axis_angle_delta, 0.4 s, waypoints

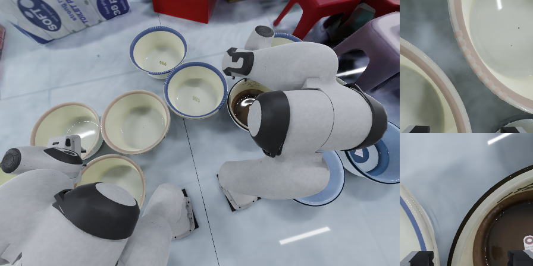R 466 -386 205, 4 6 -100, -52 -85 -7, 53. L 355 452 205, 13 -4 -99, 96 -26 14, 53. Camera 75 -2 926, 26 -10 -96, -38 -93 0

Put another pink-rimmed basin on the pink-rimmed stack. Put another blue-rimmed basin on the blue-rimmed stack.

right position: 3.2 -5.2 -0.2; rotation: -0.71 0.37 0.60 15.9; gripper: 5.3
left position: -2.1 4.3 0.0; rotation: 0.02 0.41 0.91 25.9; gripper: 5.3
